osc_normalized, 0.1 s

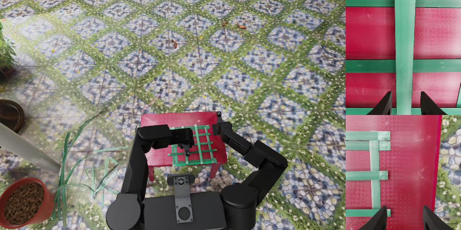R 489 -287 99, 35 0 -94, 0 -100 0, 35. L 428 -74 23, -8 1 -100, 0 100 1, 27. Camera -86 28 1245, 53 -3 -85, -9 -100 -2

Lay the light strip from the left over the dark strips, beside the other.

[0.000, 0.000, 0.000, 0.000, 0.000, 0.000, 0.28, 0.006, 0.027, 0.064, 0.000, -0.003, 0.011, 0.43]
